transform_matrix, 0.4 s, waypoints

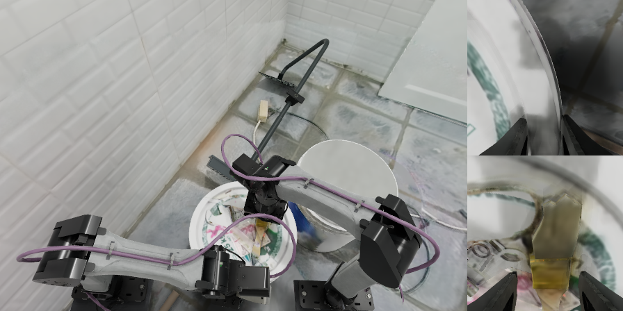R 185 -104 317, 1 -3 -100, -23 -97 3, 45. L 9 -31 289, 10 -18 -98, -98 15 -13, 24. Camera -108 -19 1077, 55 1 -84, 4 -100 2
right matrix: 0.973 -0.229 0.010 0.185 -0.229 -0.973 -0.028 -0.104 0.016 0.025 -1.000 0.317; gripper: 0.045
left matrix: -0.166 -0.981 0.102 0.009 -0.973 0.146 -0.179 -0.031 0.161 -0.129 -0.979 0.289; gripper: 0.024

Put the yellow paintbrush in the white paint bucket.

right matrix: 0.973 -0.231 0.003 0.181 -0.230 -0.972 -0.043 -0.108 0.013 0.041 -0.999 0.297; gripper: 0.046
left gripper: 0.000
